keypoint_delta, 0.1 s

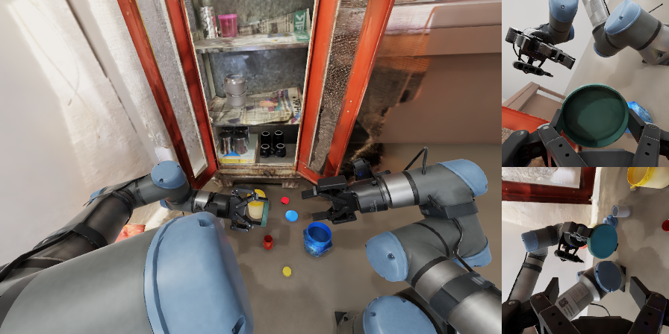R 122 401 305, -90 41 13, 40 91 -6, 87. L 18 486 352, 98 13 -15, -18 88 -43, 79. Camera 744, -4 65 76, 100 6 0

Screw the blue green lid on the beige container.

R500500500500500500500500500 L520500487515399498487500504
